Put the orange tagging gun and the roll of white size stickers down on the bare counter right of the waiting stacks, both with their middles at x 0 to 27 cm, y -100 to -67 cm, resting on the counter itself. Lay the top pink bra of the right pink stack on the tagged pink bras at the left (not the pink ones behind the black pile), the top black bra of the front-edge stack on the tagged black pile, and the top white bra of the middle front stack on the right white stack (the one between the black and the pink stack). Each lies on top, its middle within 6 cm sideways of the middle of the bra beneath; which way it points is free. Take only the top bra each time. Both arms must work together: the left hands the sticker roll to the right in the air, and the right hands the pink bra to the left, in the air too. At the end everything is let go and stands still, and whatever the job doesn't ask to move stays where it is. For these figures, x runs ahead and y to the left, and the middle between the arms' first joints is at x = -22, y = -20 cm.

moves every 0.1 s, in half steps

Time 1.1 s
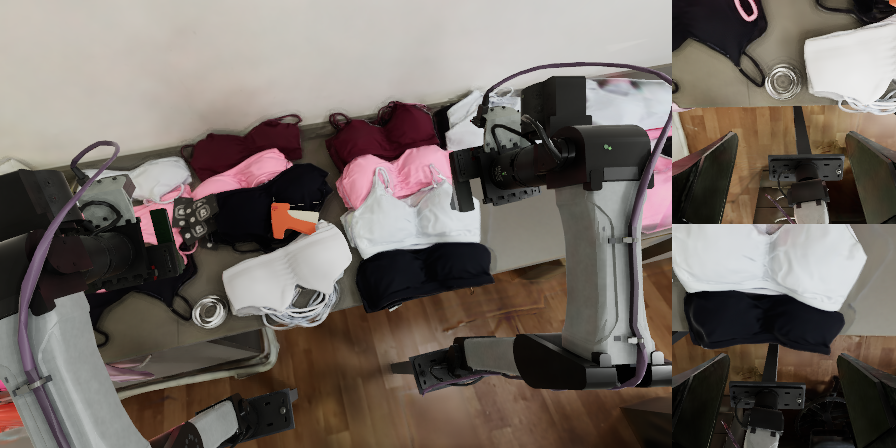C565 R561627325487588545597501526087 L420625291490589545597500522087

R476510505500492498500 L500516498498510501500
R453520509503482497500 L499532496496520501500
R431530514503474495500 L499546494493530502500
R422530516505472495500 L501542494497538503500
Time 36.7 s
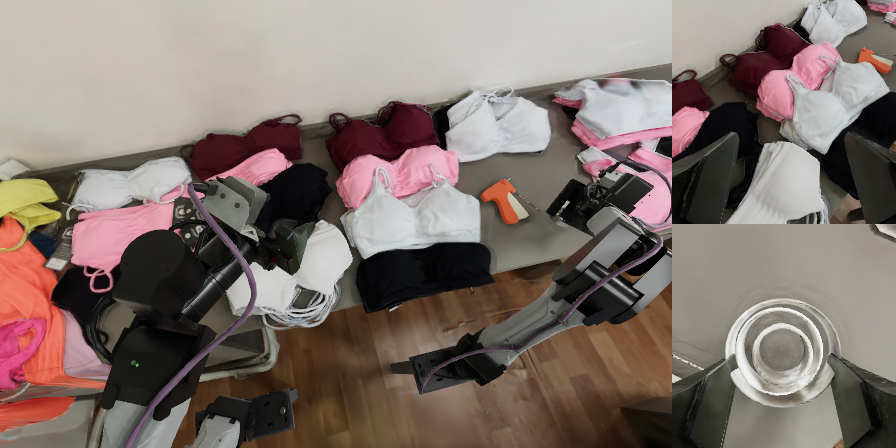C565 R655691350538572559583502444071 L479604308556512582583498444086

R518546484496510499490
R516546483496510501490
R513542480496510501490
R511540480496510501490
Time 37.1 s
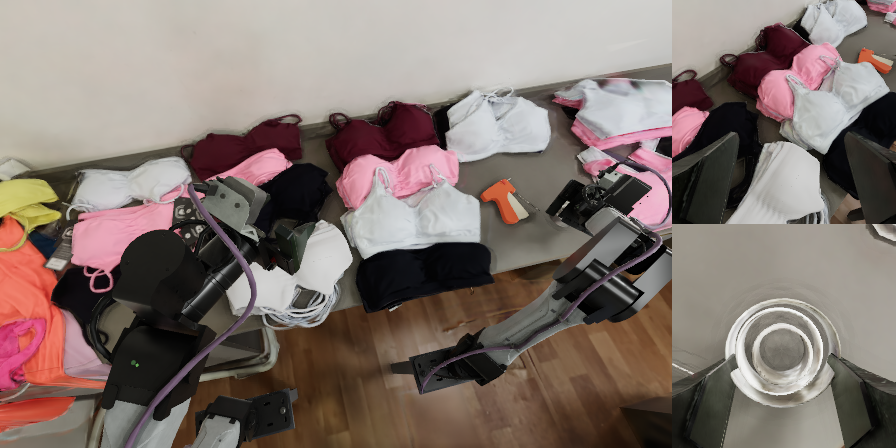C565 R656692351538571559583502444071 L479604308556512582583498444086

R511538478493510502516
R511538480493510502516
R511536480493510502514
R509532481495508503500
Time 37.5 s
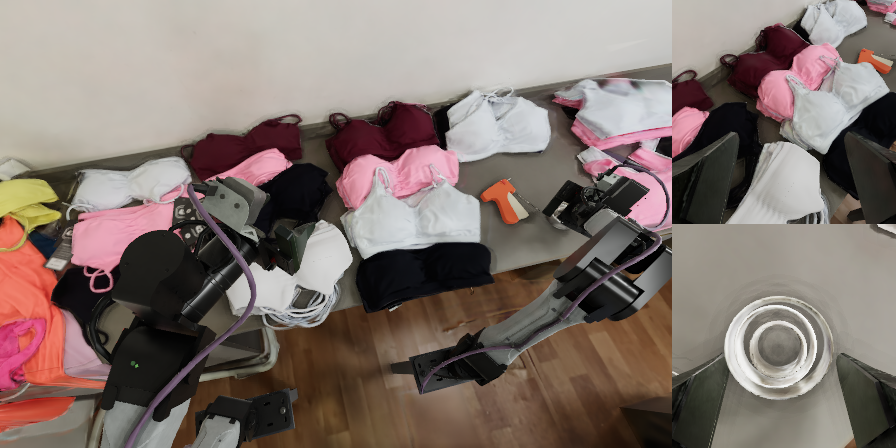C565 R657695350539572557582501443086 L479604308556512582583498444086

R506522485496506501500
R504510493
hold
hold
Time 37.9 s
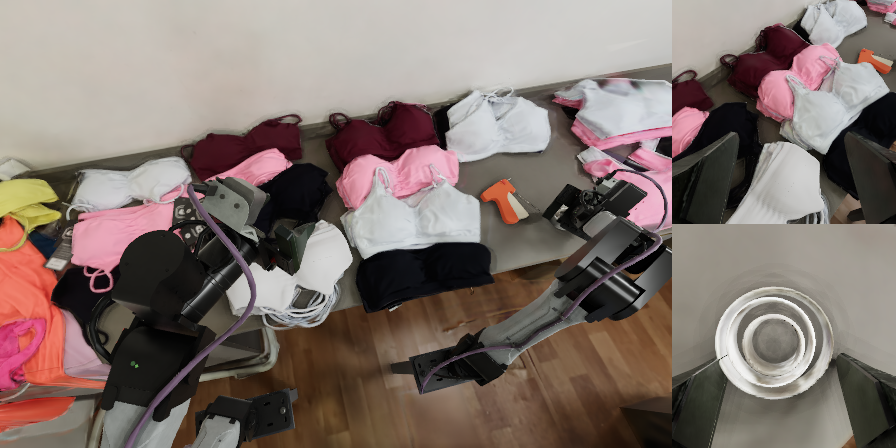C565 R658697348541573556581500441086 L479604308556512582583498444086

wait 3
R496454501
R494408501
R469382501498496500495
R446358503501492494495
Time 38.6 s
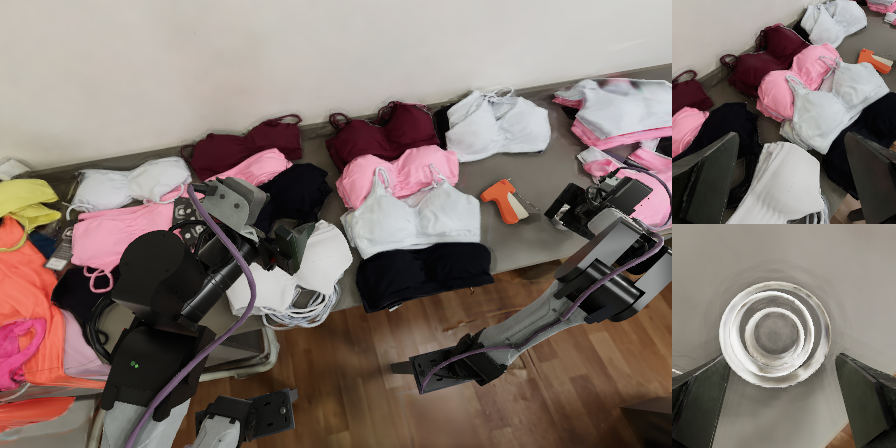C565 R657695347539575553580501440085 L479604308556512582583498444086

R427362505502488490491
R409384511500484490493
R413426504497486495500
R411452493492488498492
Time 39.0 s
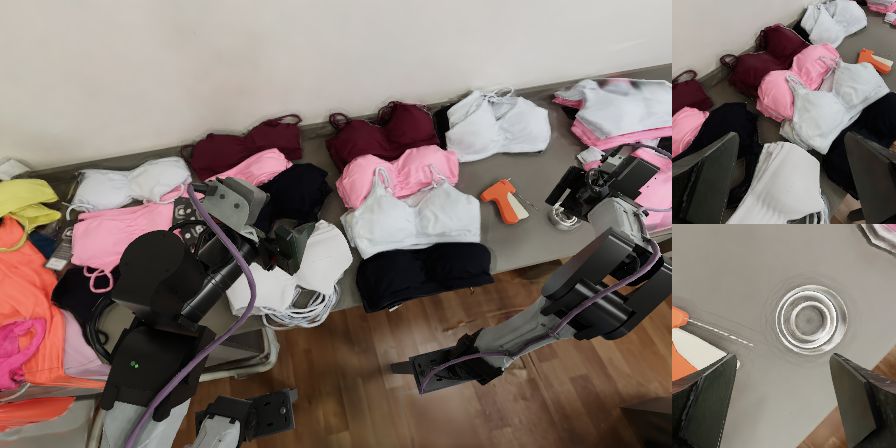C565 R648677350540571558584498445075 L479604308556512582583498444086

R413454487490488498493
R412444489493488496500
R407432494496488493492
R407430492496488493492
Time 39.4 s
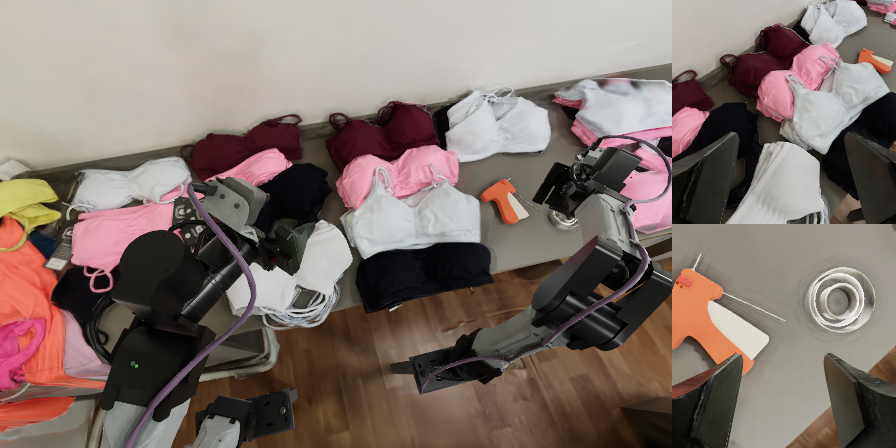C565 R636673350537573557587495451066 L479604308556512582583498444086

R408436490495488495495
R408440488495488495494
R407442484493488494494
R416448482493490494500
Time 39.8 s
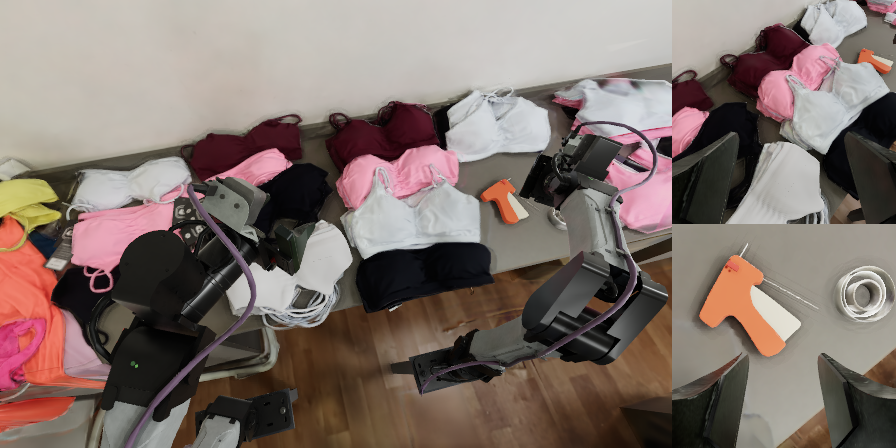C565 R621665352535573559590490458056 L479604308556512582583498444086

R416450482495490495494
R413450483495490495494
R426454482495492495500
R422454483495492495500
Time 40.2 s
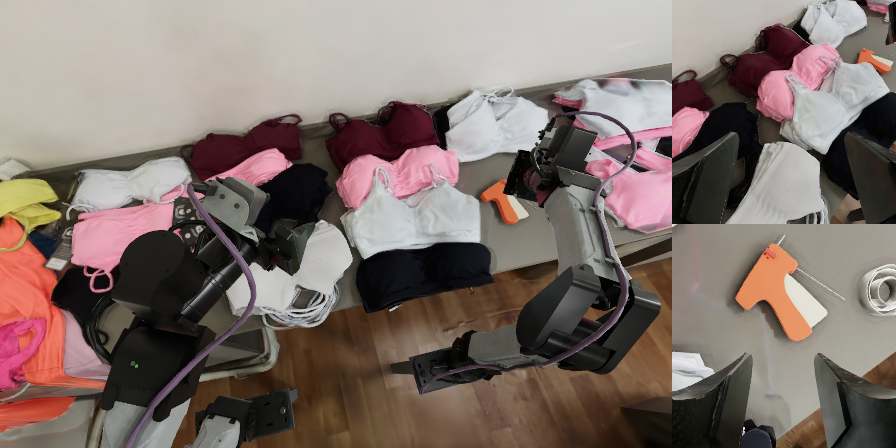C565 R611662352533573559592488464050 L479604308556512582583498444086

R421450485498492493500
R437450487499494494500
R432444490502492492493
R430440491502492492493
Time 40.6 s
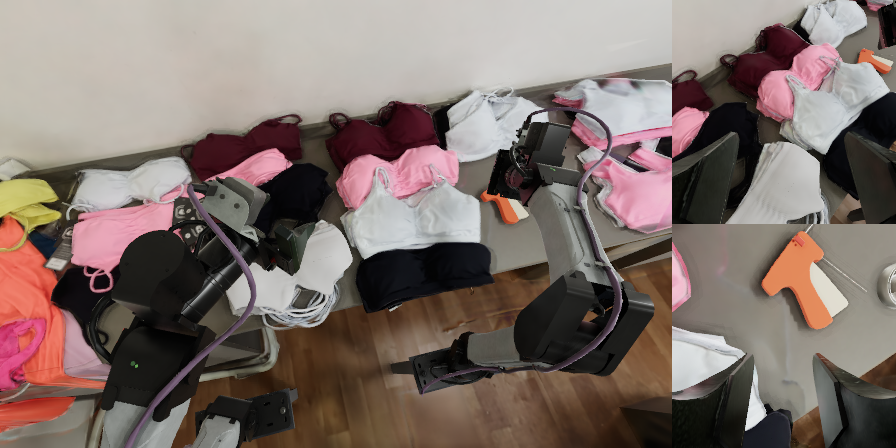C565 R600661352531575558594485469047 L479604308556512582583498444086

R442440492504494493495
R435436495506492493500
R433436494506492493500
R417438496506490493495
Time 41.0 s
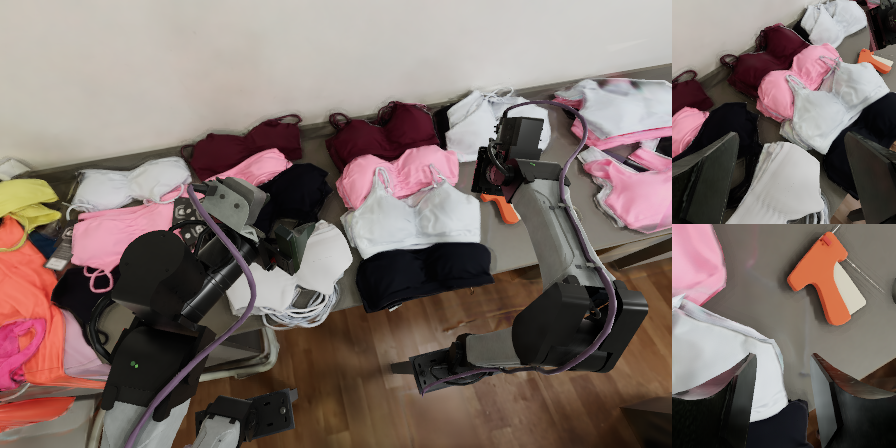C565 R588659354530576559595481476042 L479604308556512582583498444086

R408438498506488491495
R410446497504490491500
R414450498502490492500
R446458495501494494500
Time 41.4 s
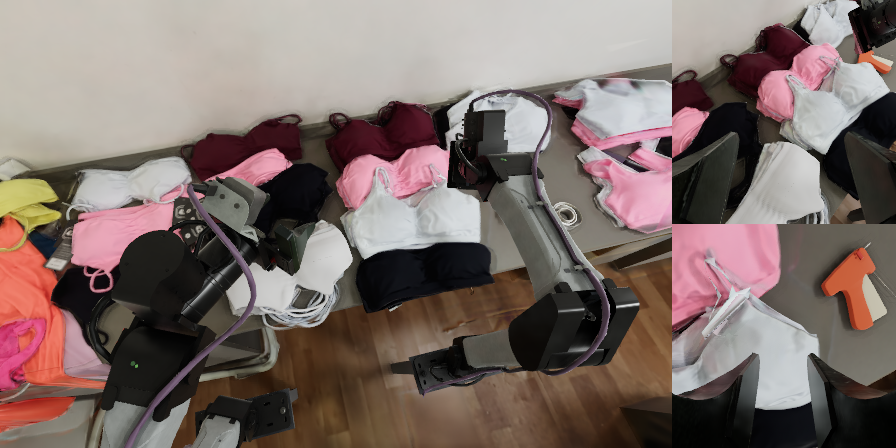C565 R574654355527574562596479484038 L479604308556512582583498444086

R445470497499494494500
R439482498498494491500
R441484498498494493500
R434482501498492493500
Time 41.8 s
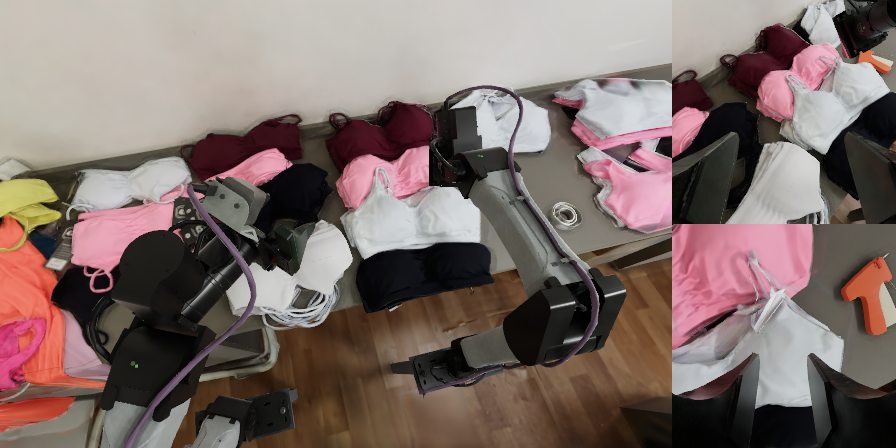C565 R563654357525573563597477489038 L479604308556512582583498444086

R436480501500492492500
R440480502500492492500
R432484502500490492500
R429486504500490492500
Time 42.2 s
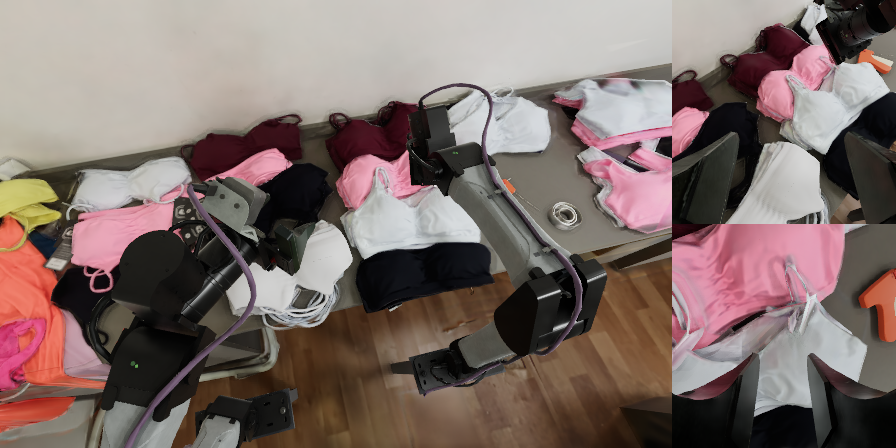C565 R553654359523573564596474495038 L479604308556512582583498444086

R431484504500490492500
R425486503500490492500
R425486505500490492500
R431484504500490492500
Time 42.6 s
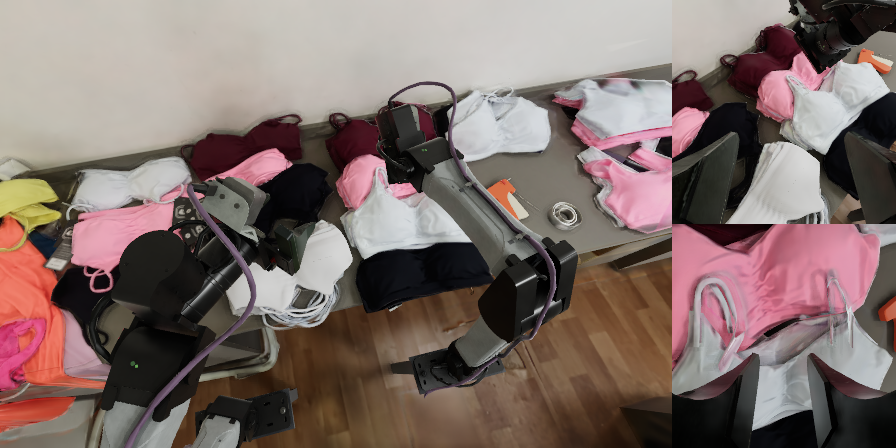C565 R540656361521573566596472502038 L479604308556512582583498444086

R427486503498490491500
R427486503498490491500
R445486499498492491500
R446490495498492491500
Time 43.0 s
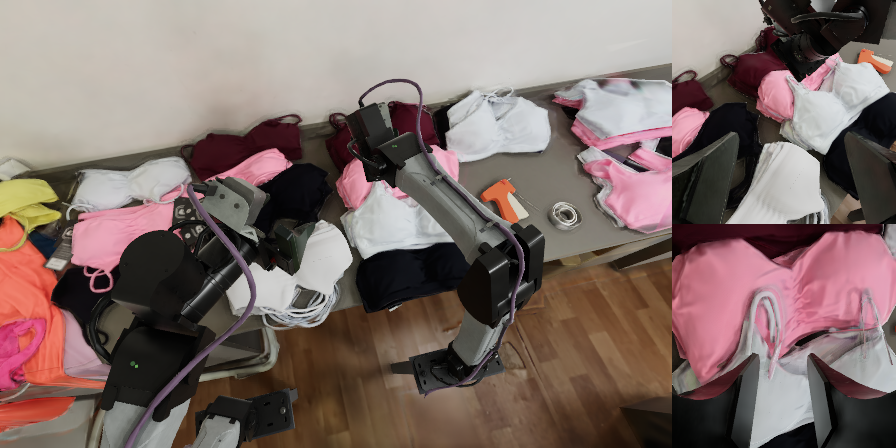C565 R526657364517573567595469509038 L479604308556512582583498444086

R444490495496492489500
R436496499496492491500
R431504496494492490500
R443516490490496489500
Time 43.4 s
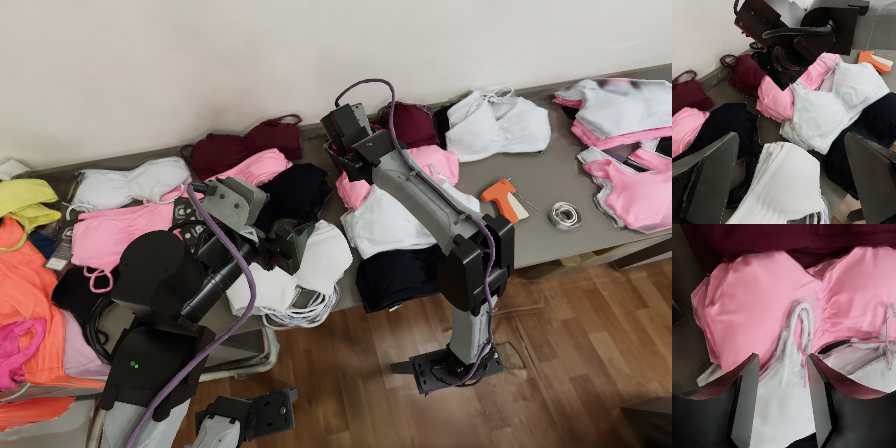C565 R515659366516573566594468514038 L479604308556512582583498444086

R453518489491498487500
R473510485492500490500
R479506483492500490500
R483500484494500490500
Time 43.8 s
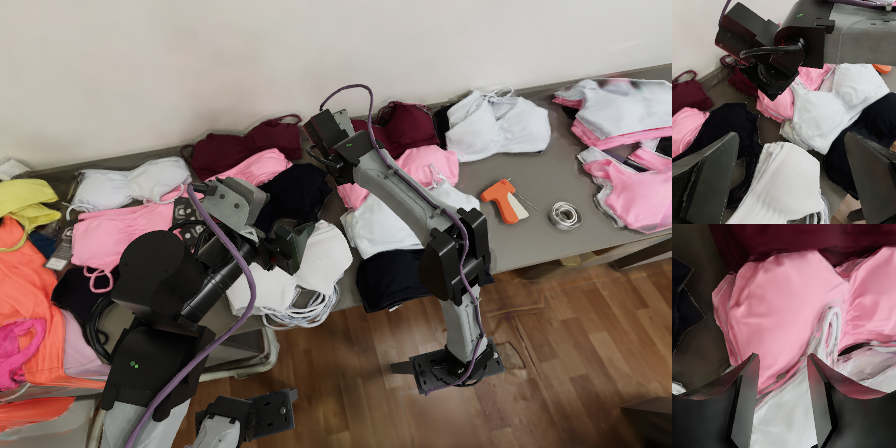C565 R509664367517575564593466516038 L479604308556512582583498444086

R480500487494500492500
R485502484494500492500
R488500483494500490500
R490498481494500490500
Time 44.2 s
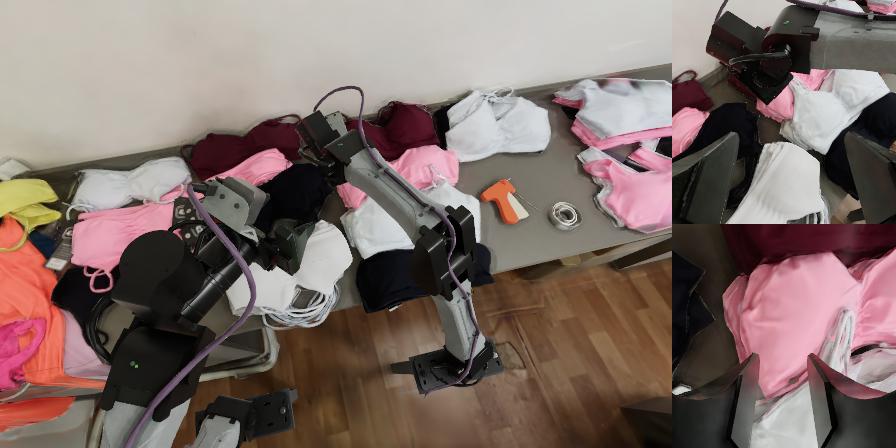C565 R506667367518576562592465516038 L479604308556512582583498444086

R490496483494500492500
R490498483494500492500
R490498483494500492500
R492496482496500491500
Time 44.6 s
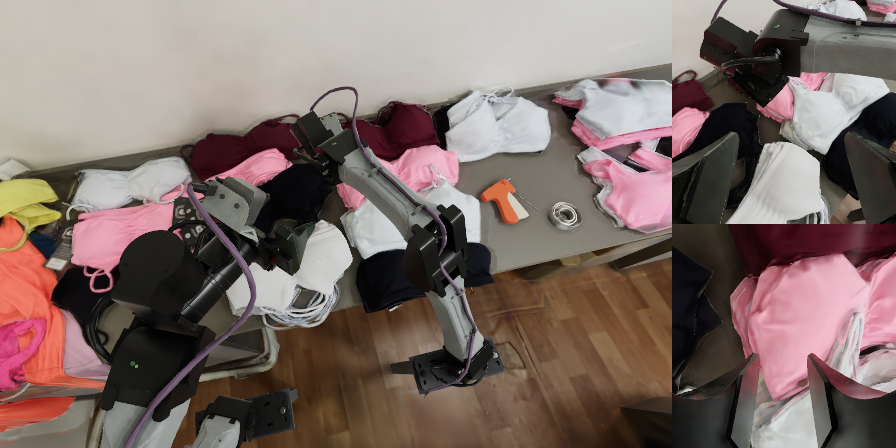C565 R504668368518577561592465516038 L479604308556512582583498444086

R496494481496498493500
R500490482496498493500
R502488484498498493500
R504486484498500493500
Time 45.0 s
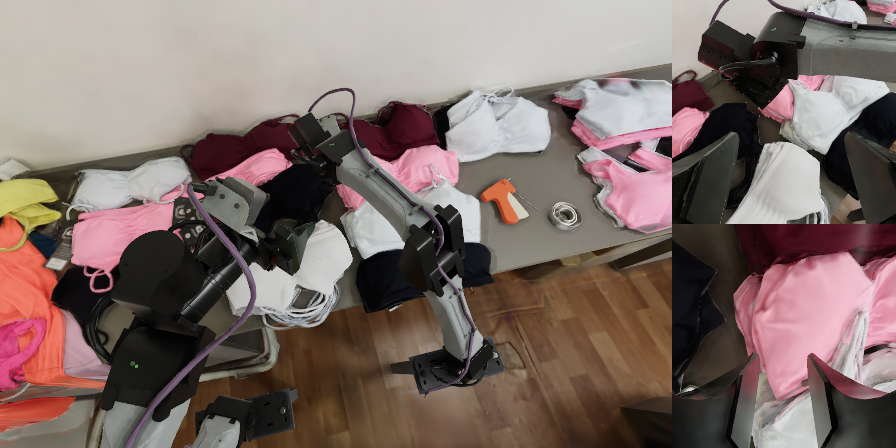C565 R503669367519577560592465517038 L479604308556512582583498444086

R504486484498500493500
R501488486498500493500
R502494490
R504500493
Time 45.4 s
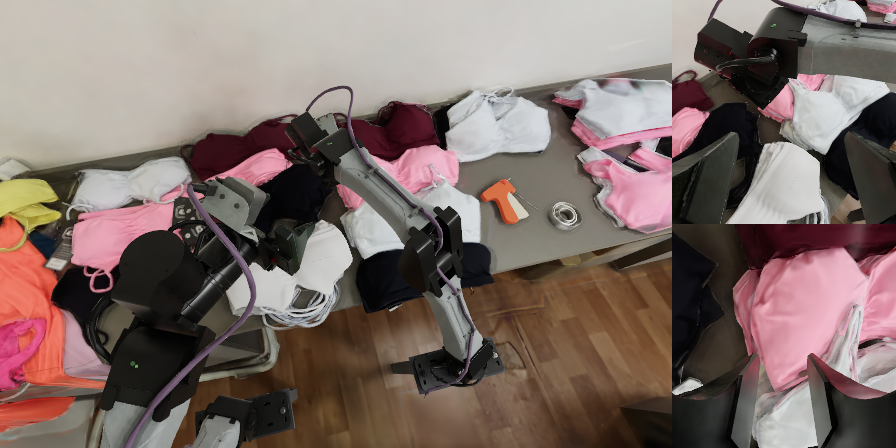C565 R503667365520577560591463517038 L479604308556512582583498444086

R505504497
hold
hold
hold
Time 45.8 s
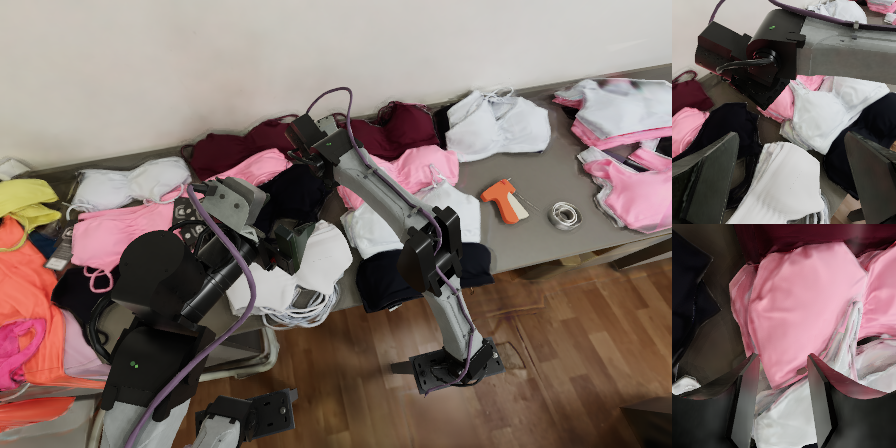C565 R504667365521578559591462518038 L479604308556512582583498444086

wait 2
R496528499505500489500
R495556497506500477500
R493570494507500473500
R493580494504500474500
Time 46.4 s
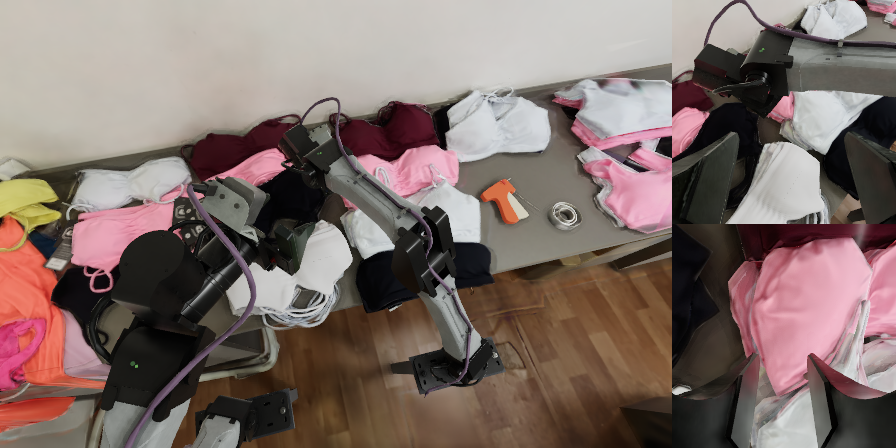C565 R503674364529575560586453518038 L479604308556512582583498444086

R500570500505502479500
R503552505508502483500
R505540505507502487500
R503536503506502493500
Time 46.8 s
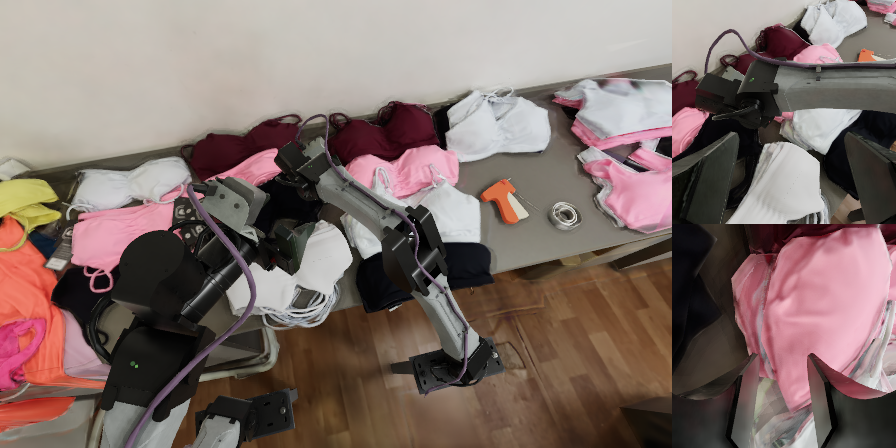C565 R503681364535571561582445516038 L479604308556512582583498444086

R503534503
R503538503
R506540501
R506544501
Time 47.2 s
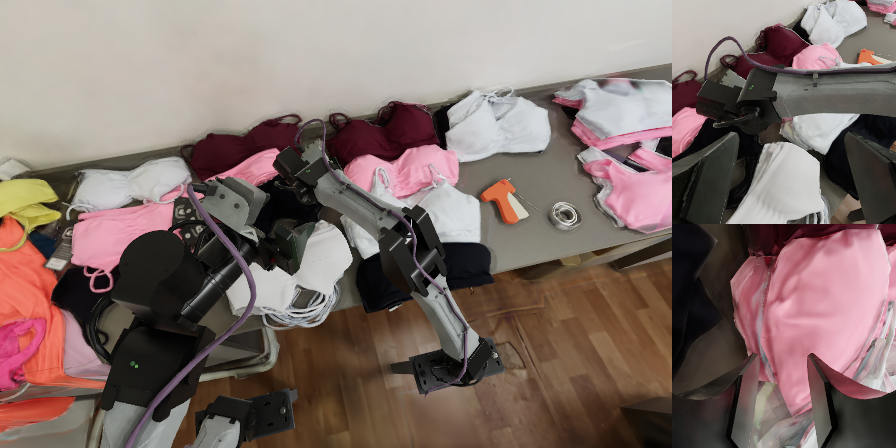C565 R503682364537568563581443515038 L479604308556512582583498444086

R506540501
R502538499495500505500
R500536498493498504500
R500536498493498504500
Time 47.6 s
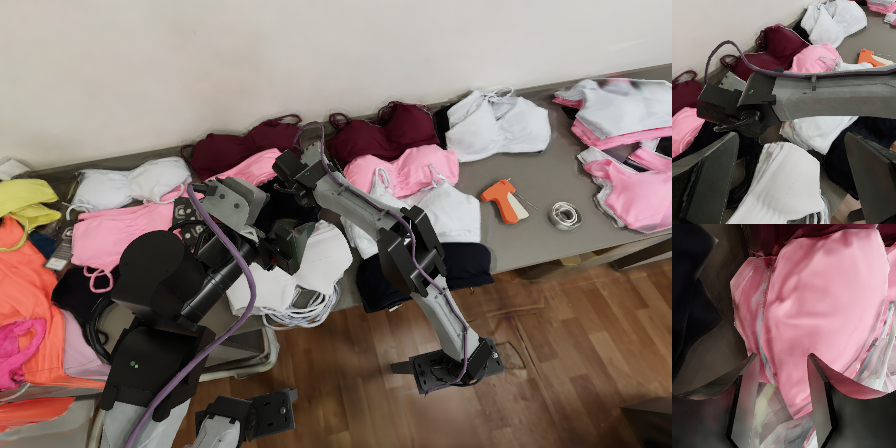C565 R503683364538566565580441514038 L479604308556512582583498444086

R500534498492498506500
R502536499492498506479
R504536499492498506479
R504536501492498508469
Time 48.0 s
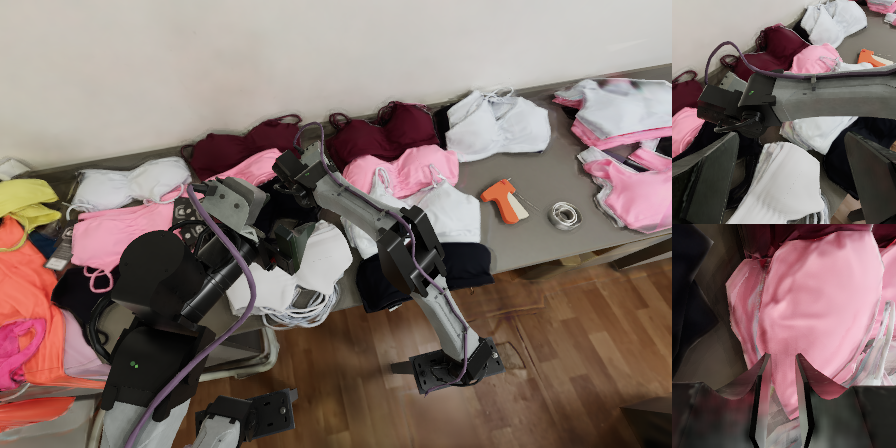C565 R503683364538565565579440513015 L479604308556512582583498444086

R506536499490498508480
R511530498490498506490
R511528498490498506490
R511526498490500506490
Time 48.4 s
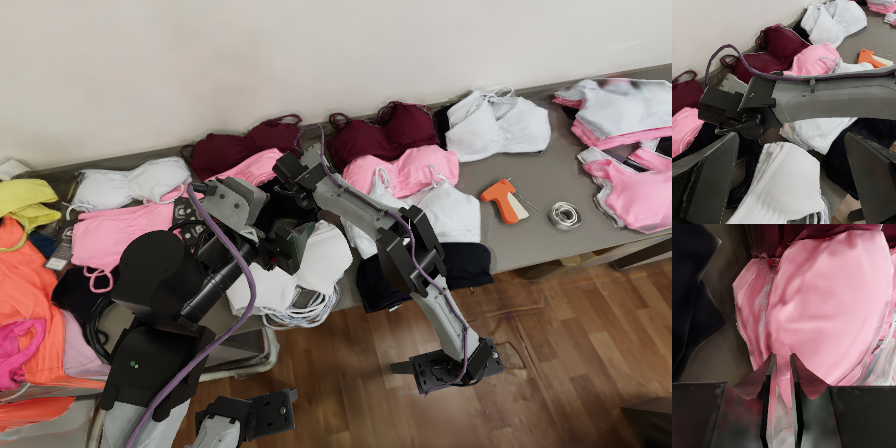C565 R503684364538565565579441513010 L479604308556512582583498444086

R511524498490500506490
R509524498490500506490
R509524498490500506490
R509524498490500506490
R509522498490500506490
R509522498490500506490
R509522498490500506490
R506506501489502522490
R502488507485504536490
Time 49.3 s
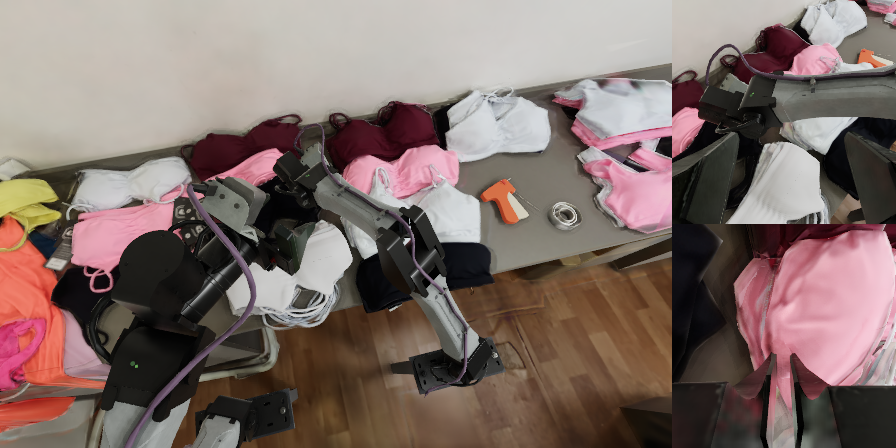C565 R503684364536567564581443514010 L479604308556512582583498444086

R500470510484506550490
R495456513484508558490
R491442519487510561490
R487430521491510562490
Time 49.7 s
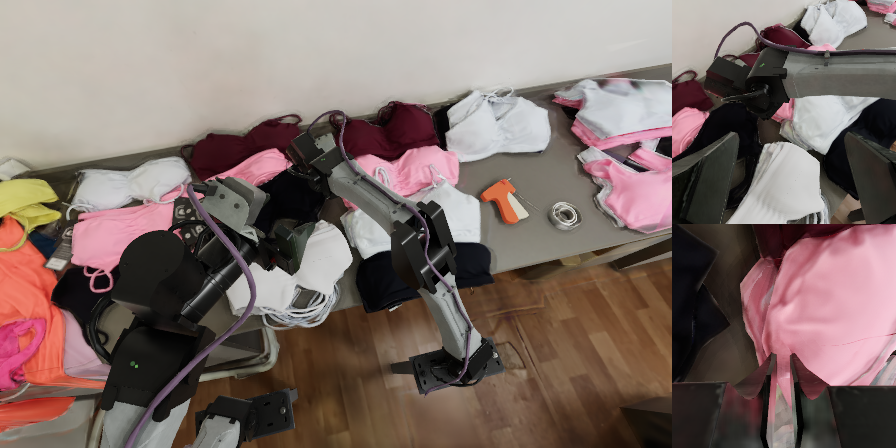C565 R503683365524579557591461516010 L479604308556512582583498444086

R482422524495512563490
R477412525499512564490
R472402530503514566490
R470396532506516567490
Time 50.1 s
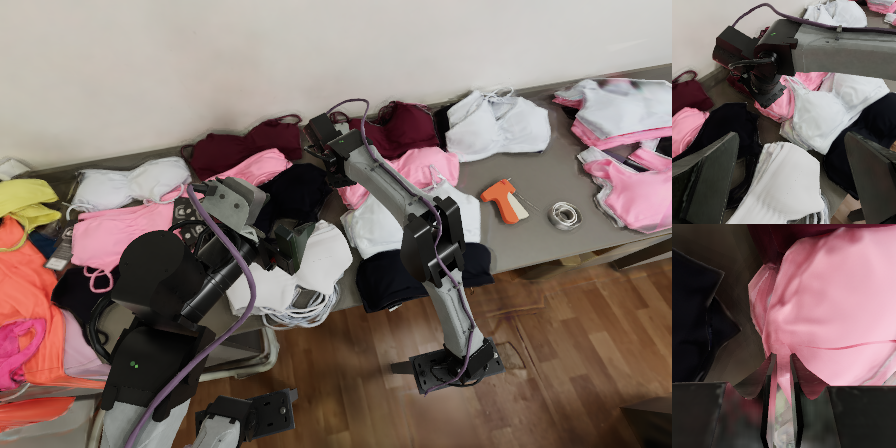C565 R502680368508587549598484512010 L479604308556512582583498444086

R465390535508516570490
R459382542511520573490
R452374546514524577490
R445368550517526582490
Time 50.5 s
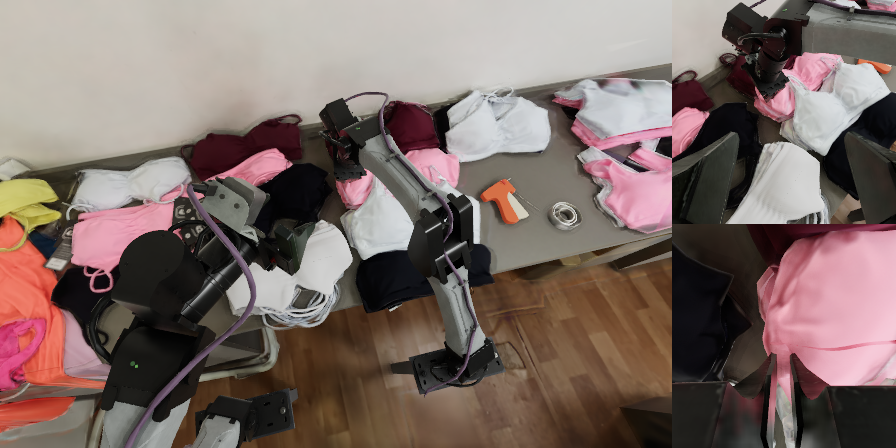C565 R502677369494591542600503508010 L479604308556512582583498444086

R445376549520526571490
R437364549521526575490
R437374547523524567490
R430360545523524575490
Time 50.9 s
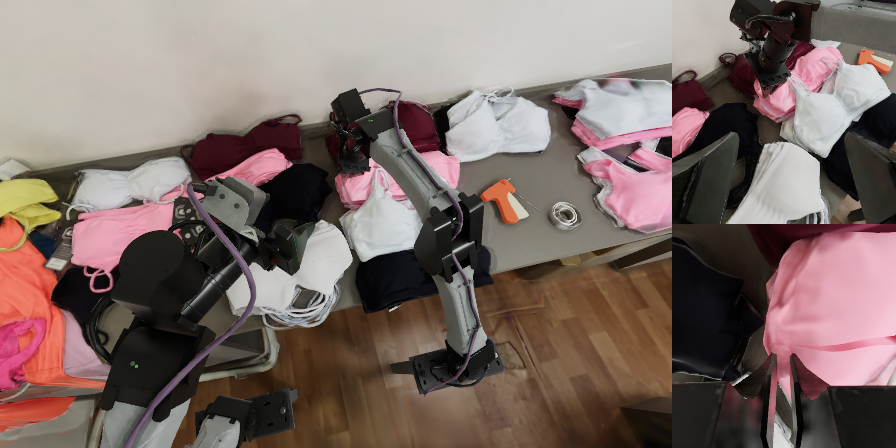C565 R502672370484590540599516502010 L479604308556512582583498444086

R430366545524522570490
R431376541524520561490
R425358531523518567490
R427364530524516563490
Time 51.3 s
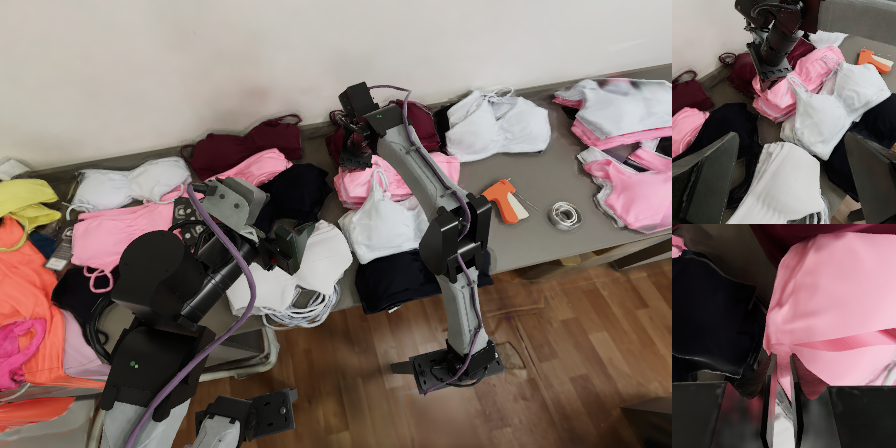C565 R502668372478588542596527494010 L479604308556512582583498444086

R429368528524514561490
R430376526524510555490
R422356516524508563490
R421362514522506561490
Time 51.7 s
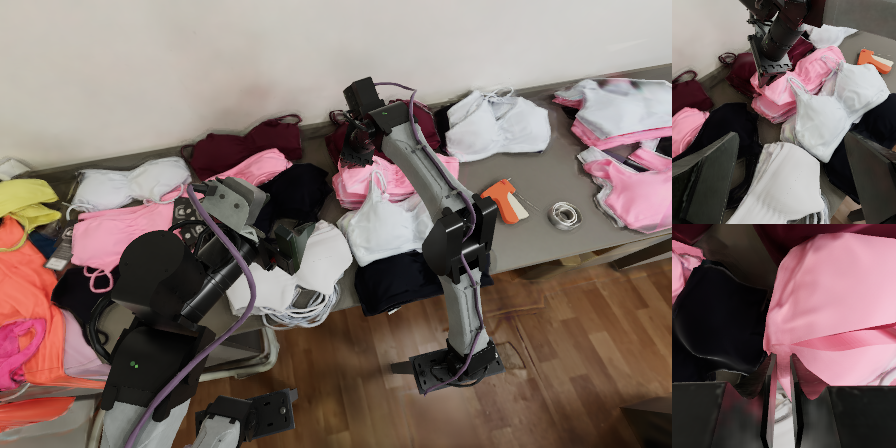C565 R501664373474586544594534490010 L479604308556512582583498444086

R423364514523506559490
R418346501521504565490
R420356497520502560490
R422362498521500558490
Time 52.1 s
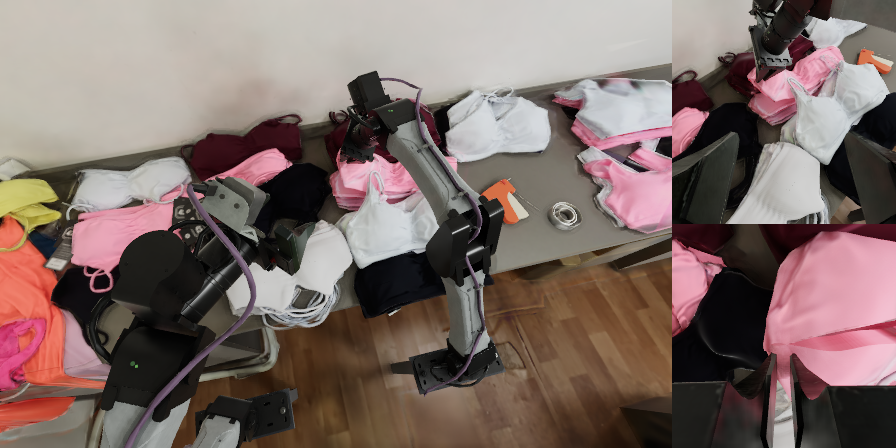C565 R501659374470583547591540487010 L479604308556512582583498444086

R423372496520498554490
R417348484518498562490
R418352482516498561490
R420356483517496560490
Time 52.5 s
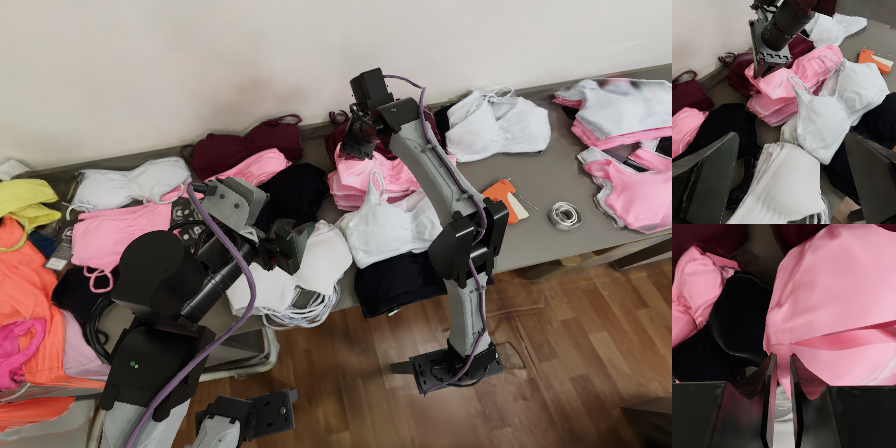C565 R499656374466580549588546485010 L479604308556512582583498444086

R422366481516494553490
R426348464513494557490
R432362465512494552490
R434368466513492550490
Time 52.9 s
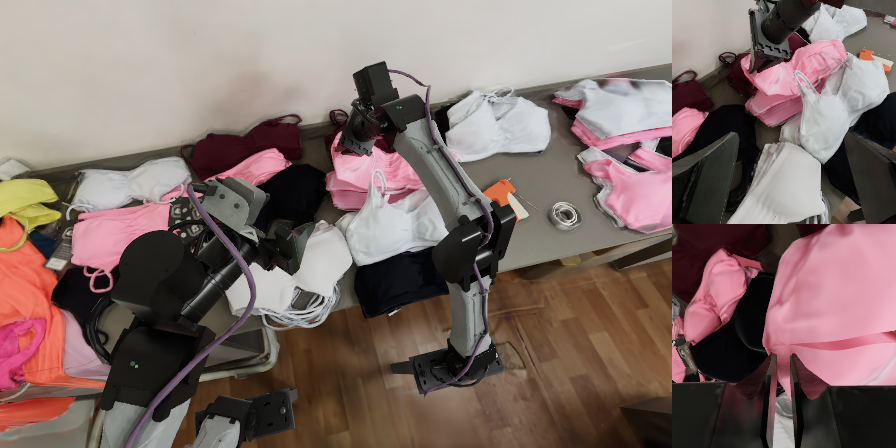C565 R497649374461576552584553485010 L479604308556512582583498444086

R432348451511492556490
R437366454509492549490
R439348436508492553490
R444364441507492547490
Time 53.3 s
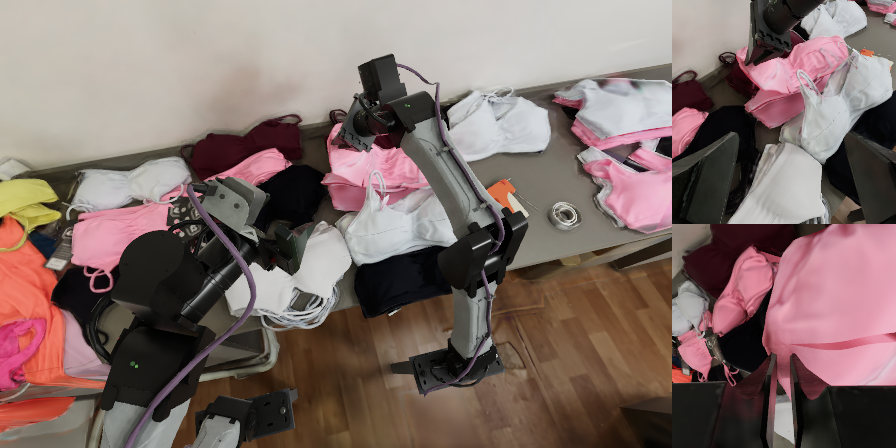C565 R495640371454571553577562484010 L479604308556512582583498444086

R447348428506492551490
R461344421508494545490
R474372436508496537490
R480368427508498535490
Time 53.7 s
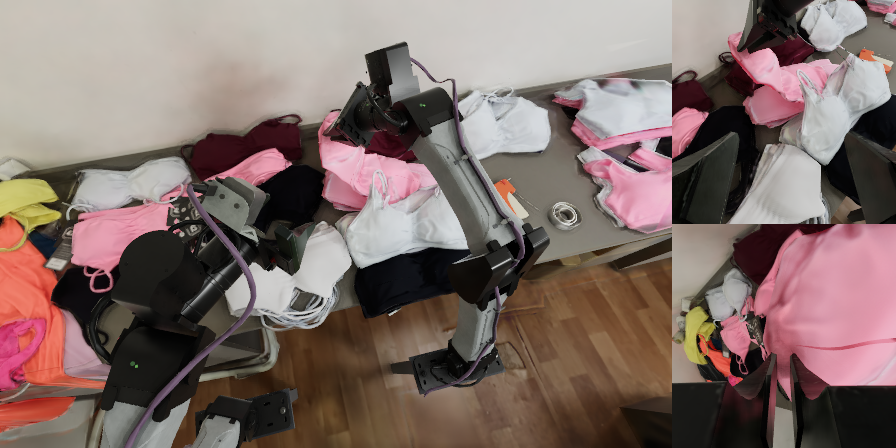C565 R491625365445563555567572485010 L479604308556512582583498444086

R486372421507500530490
R490366411508502529490
R499362403508506527490
R506362397508512525490
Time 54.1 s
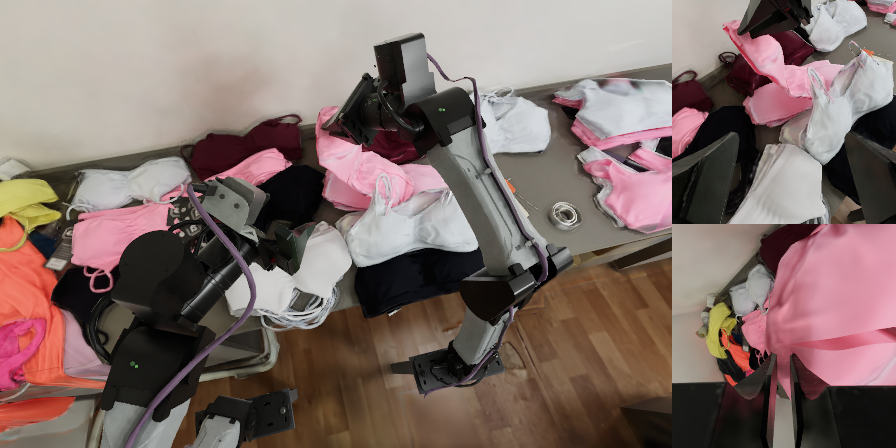C565 R491613357442556559562578486010 L479604308556512582583498444086

R515364397509516521490
R522368398510518519490
R527372406512520517490
R530376409513520515490
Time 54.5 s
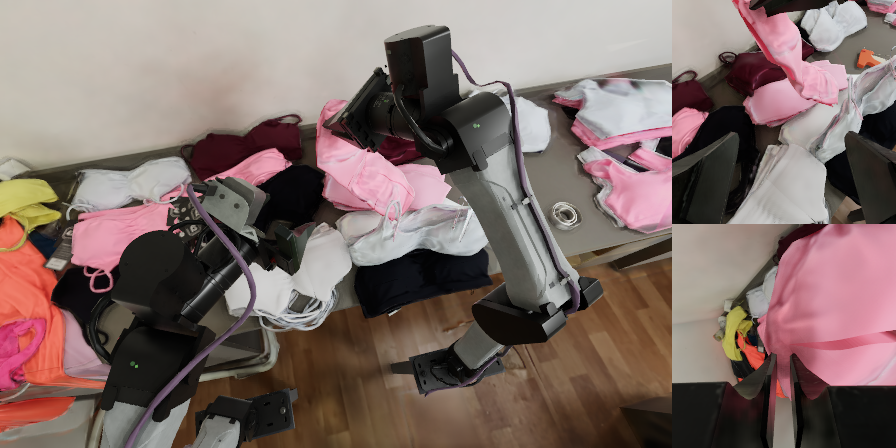C565 R493599346446552566558580484010 L479604308556512582583498444086

R525400430511516515490
R518426449509510514490
R516450469505506512490
R510458476505502512490
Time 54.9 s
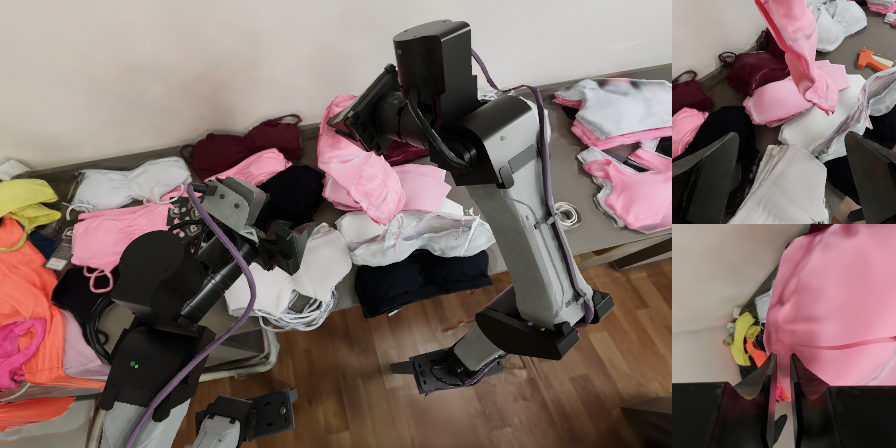C565 R495593341449551570556581482010 L479604308556512582583498444086

R504458474505500512490
R504456474507498512490
R504456474508498510490
R503460478508498510490
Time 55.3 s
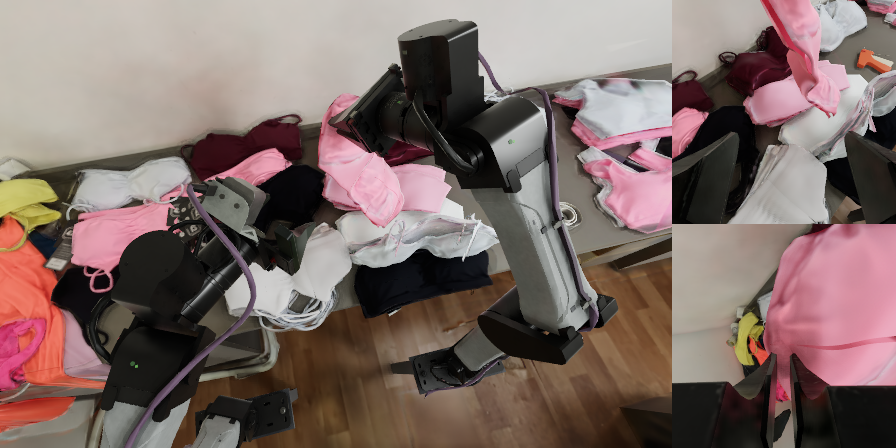C565 R496591339448549570554582482010 L479604308556512582583498444086

R499470485506498508490
R497484495505498503490
R495494503
R494500507
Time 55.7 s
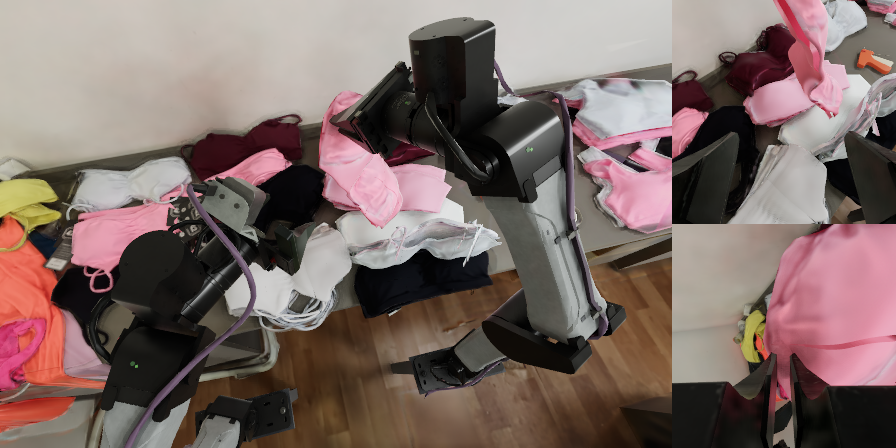C565 R496588337447547571552584484010 L479604308556512582583498444086

R494500507
R494498507
R496500507
R496500507
R496500507
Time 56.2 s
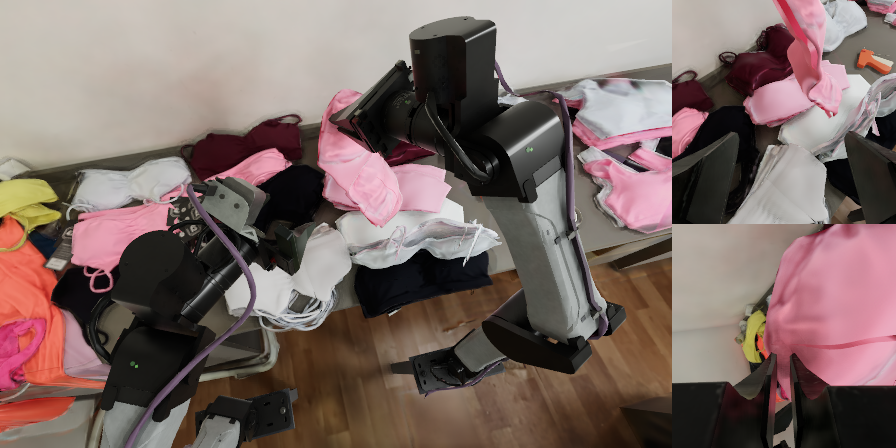C565 R496587338447546571552584485010 L479604308556512582583498444086

R497504505
R497506503
R499506504
R499506504
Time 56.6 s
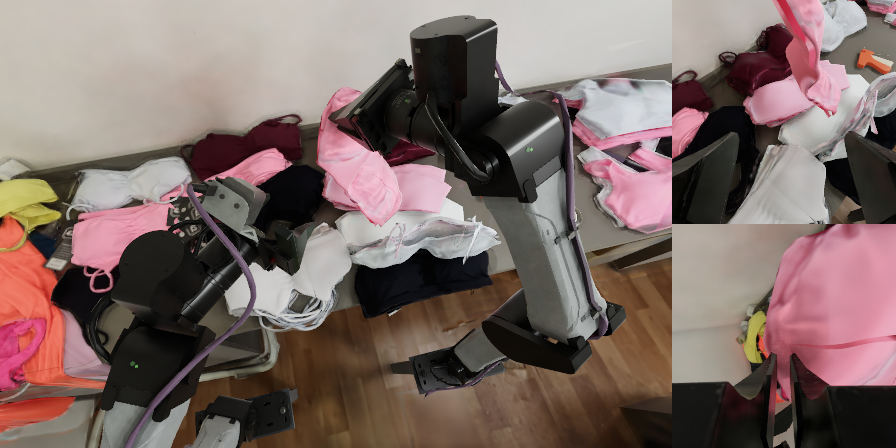C565 R496587338447545572552584485010 L479604308556512582583498444086

R499508504
R499508504
R499506504
R499508504
R499506504
R500506502
